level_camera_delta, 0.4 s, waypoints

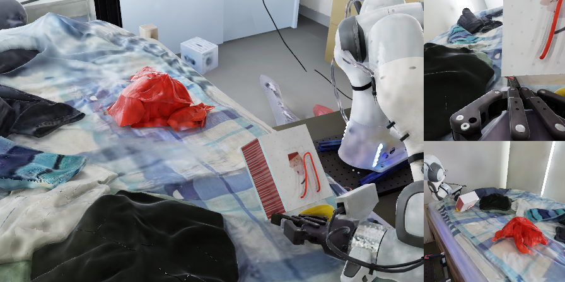R 135 675 720, -78 19 59, 62 36 70, 1. Camera 735, 0 56 83, 100 -1 0

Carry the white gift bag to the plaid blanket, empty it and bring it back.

R491497510500500499500
